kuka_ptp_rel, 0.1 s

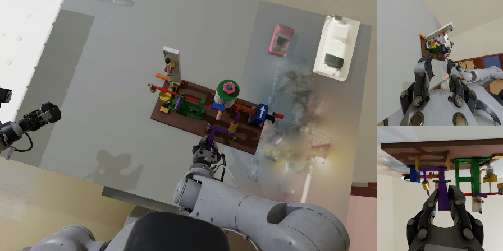R joints 60 -94 -42 -126 -46 -34 51, 386 -33 157, 73 -5 -68, 7 100 0, 22. L joints -14 33 7 -107 -61 -18 -55, 335 439 304, 74 -63 -24, -14 -49 86, 32. Camera 242 4 1031, 21 6 -98, 26 -97 0

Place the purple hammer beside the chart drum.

R: PTP_REL {A1 -0.14, A2 -0.11, A3 -0.07, A4 -0.07, A5 -0.01, A6 0.24, A7 0.18}
R: GRIP(0.0)
